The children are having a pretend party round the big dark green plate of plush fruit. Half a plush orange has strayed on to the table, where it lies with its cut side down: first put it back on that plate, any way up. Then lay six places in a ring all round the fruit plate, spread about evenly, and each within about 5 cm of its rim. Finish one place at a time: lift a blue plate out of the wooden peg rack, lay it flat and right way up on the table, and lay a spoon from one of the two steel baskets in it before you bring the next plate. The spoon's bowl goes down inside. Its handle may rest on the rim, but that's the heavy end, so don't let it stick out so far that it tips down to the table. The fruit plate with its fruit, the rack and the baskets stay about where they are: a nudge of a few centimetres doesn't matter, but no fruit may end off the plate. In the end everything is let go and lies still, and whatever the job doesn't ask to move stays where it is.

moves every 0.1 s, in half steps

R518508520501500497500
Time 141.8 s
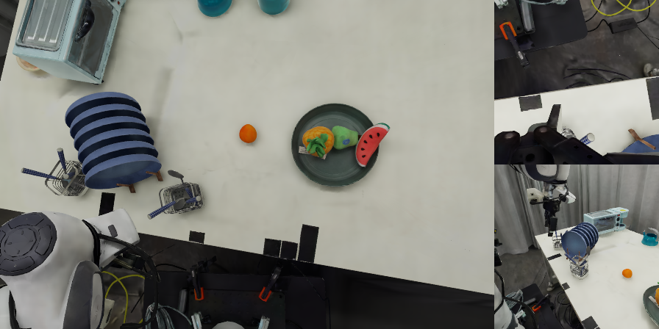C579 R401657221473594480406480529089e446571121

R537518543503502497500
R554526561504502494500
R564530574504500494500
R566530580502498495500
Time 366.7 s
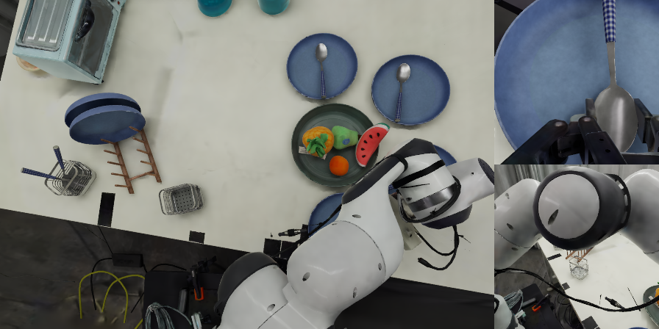C579 R543728233443576468451501587040e491618205

R495496498501500502519
R496496500501500502511
R497498499
hold
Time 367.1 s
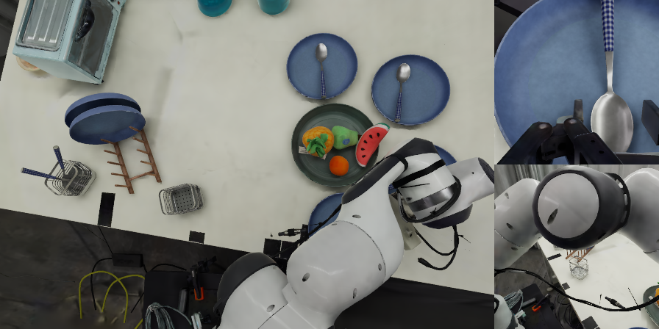C579 R543727233443575468451500587055e491617205

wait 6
R509470505
R518440512
R495412528504500500485
R472394545506500499485
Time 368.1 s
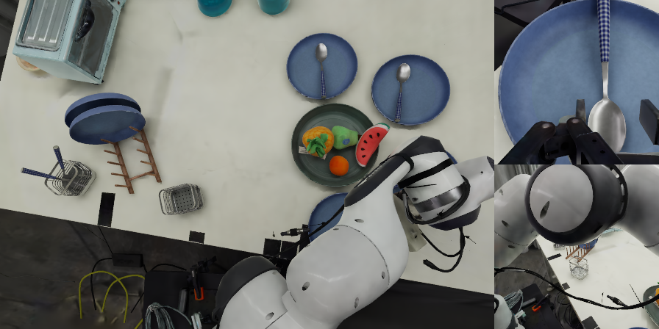C579 R543720234442575469451498587046e490614203

R443416549508502499489
R420444547506502499500
R403470539504502500500
R419492525
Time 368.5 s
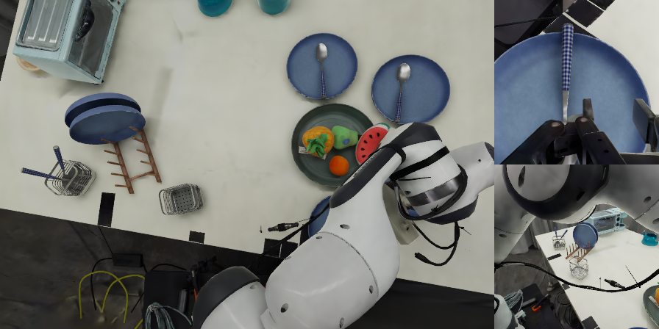C579 R533709241441576471450495587040e485605201

R422500526505504498500
R423498528508506499500
R416494533510506498500
R430492529510508498500
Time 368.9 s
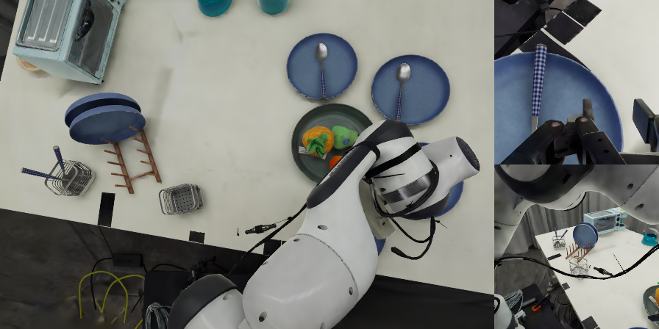C579 R521708244441576472449492586040e479599200

R427490533510508498500
R421488535512508497500
R415488540512510497500
R430490534510508498500
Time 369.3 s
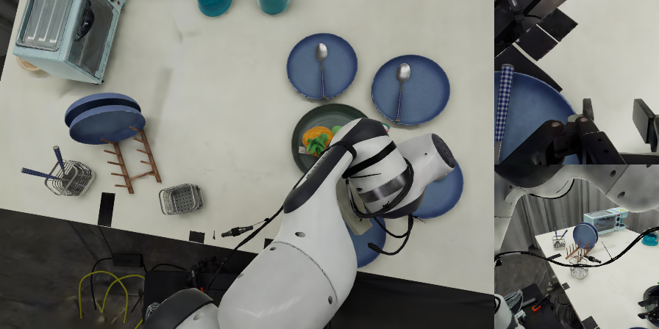C579 R510706248441577475449488585040e473593197

R428486534510508498500
R429484536511510500500
R421482540513510499500
R436486533510510498500
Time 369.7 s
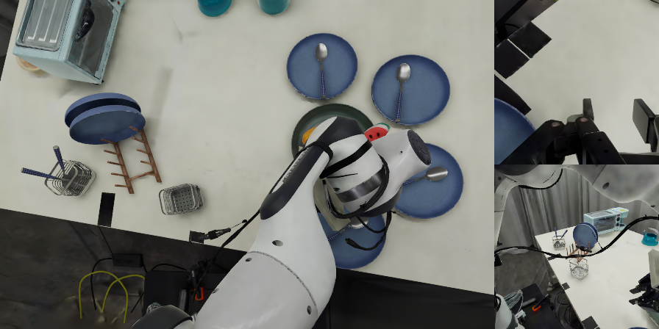C579 R498703253440577479449484585040e469588194

R433482537510510498500
R429478538513510499500
R423474543515510500500
R438480537513510499500
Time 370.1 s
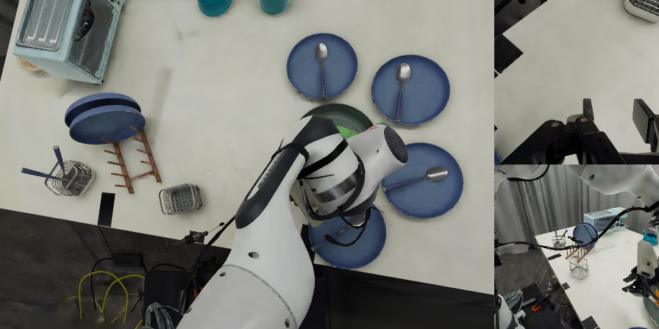C579 R487700257439578483450479584040e465584190

R438476537513510499500
R435474540513510501500
R428468545513510501500
R443474539511510500500
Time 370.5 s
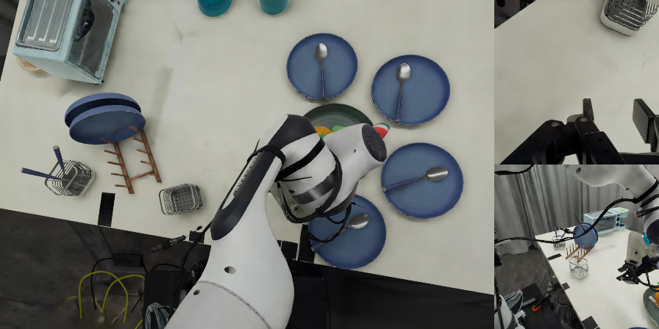C579 R477695262438578487450474583040e461580185

R441472540513510501500
R440468542513512501500
R433464545516512502500
R445470540513512501500
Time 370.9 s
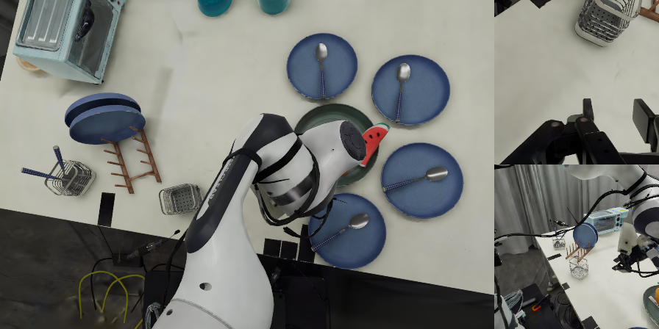C579 R467690267438578493451468581040e458577181

R429456547516510502500
R414442558521512504500
R397426568526512504500
R390416573528512505500
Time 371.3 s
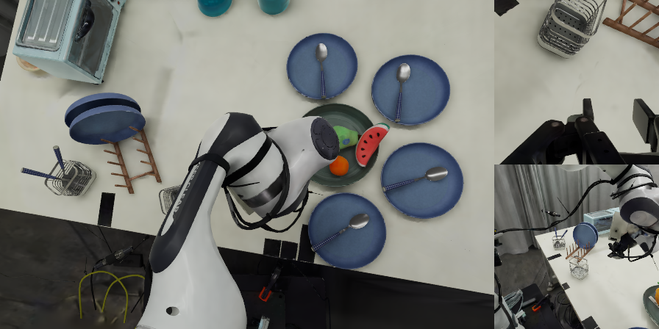C579 R453681274436577501452459578040e455574175

R387412570529512507500
R389412570531512506500
R401430557529512507500
R412446548527512507500
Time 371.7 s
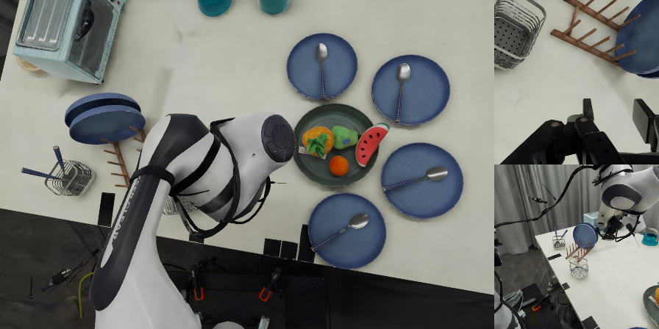C579 R435668283434574514454446571040e451571167

R422460541525512506500
R447474533520510506500
R446482531522508505500
R440484531527508507500
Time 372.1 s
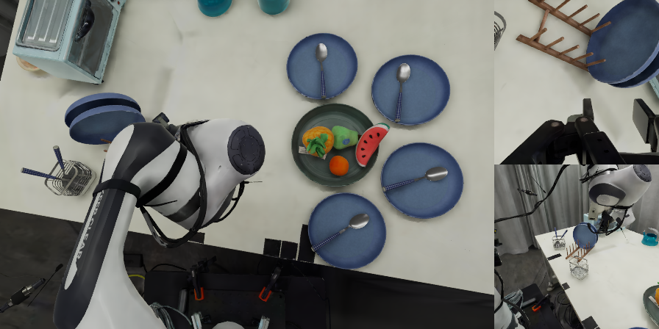C579 R423663287433571523457438566040e449570163

R427484533530508508500
R440490527525508506500
R438494523527508506500
R435498522529508507500
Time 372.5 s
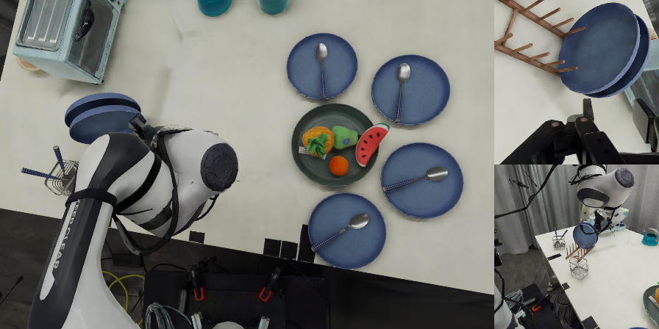C579 R411660290431565533460428558040e447569161

R427502522534508507500
R444506516526508504500
R442512513526508504500
R440516512530508504500
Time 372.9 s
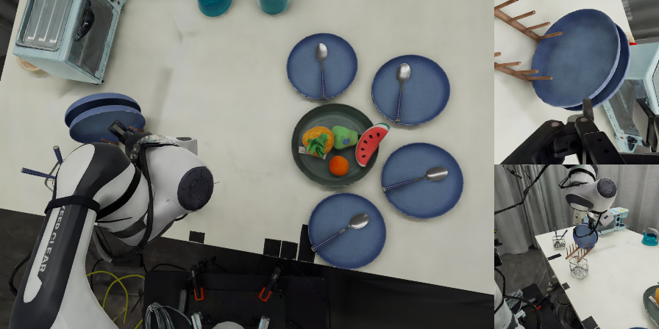C579 R399660291429557542463420547040e445569160

R429520512534508507500
R449522509526508504500
R451530509525508502500
R456532513525508502500
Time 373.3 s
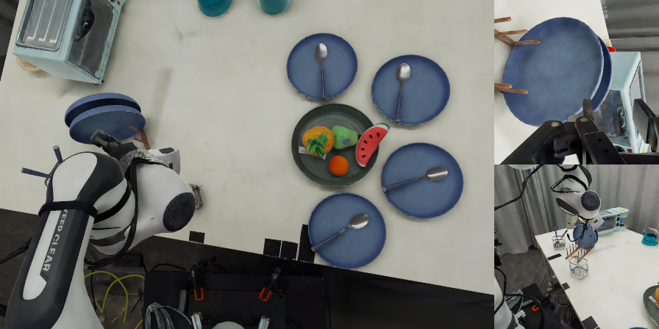C579 R388661290428547551467412535040e443569160

R456536515523508503500
R461540515520508500500
R471540518515508500500
R480536518513508499500
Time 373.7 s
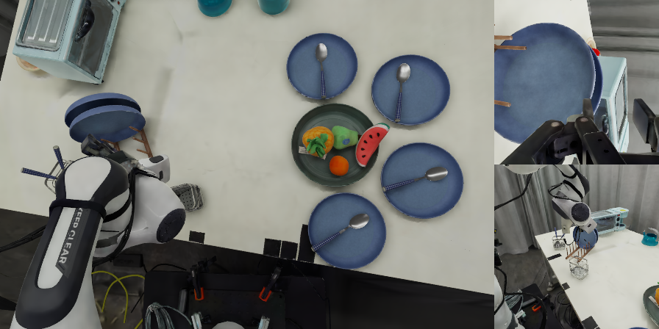C579 R380664289427539556469408525040e441570161

R487534519510508498500
R491530519508508499500
R491528519506508499500
R490528517506508499500
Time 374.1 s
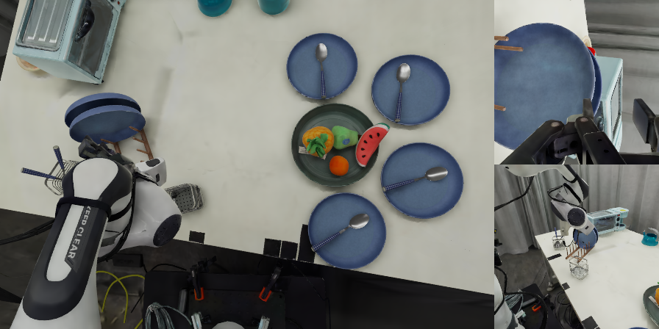C579 R377666289428537558470407521040e440570163

R490528517506506499500
R489528516506506499500
R497526517504506500500
R501522517503506501500
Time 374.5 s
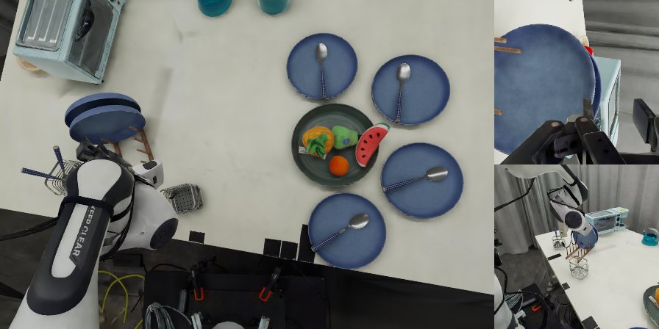C579 R375667288428535560470406518040e440570164

R504520518
R506518517
R506518517
R506518517
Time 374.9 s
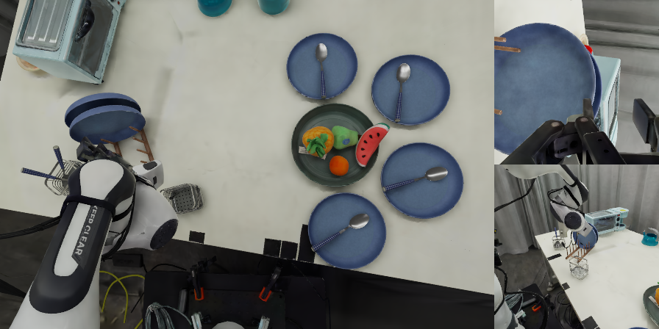C579 R375668289428535561470406518040e440570165

R505516515
R505512515
R502504514
R501498513
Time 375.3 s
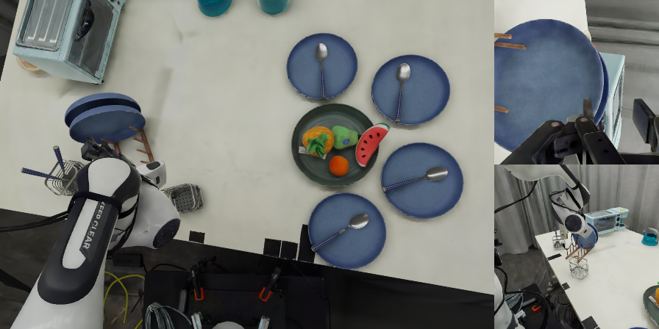C579 R375670290429535561470406519040e439571166

R499496507
R497496503
hold
hold
